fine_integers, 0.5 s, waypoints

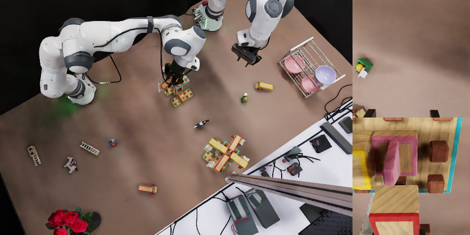R 326 -38 283, 2 -49 -87, 100 7 -1, 32. L 462 348 347, 6 -6 -100, -96 -27 -4, 49. Camera 724 -233 1329, -19 12 -97, 53 85 0
32572,-3780,28289,18544,19998,-5039,3168,46221,34769,34679,24893,-18964,1325,4910

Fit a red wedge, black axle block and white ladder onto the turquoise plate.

32394,-3654,27645,18745,19943,-4866,33,46205,34779,34680,24892,-18964,1306,4893
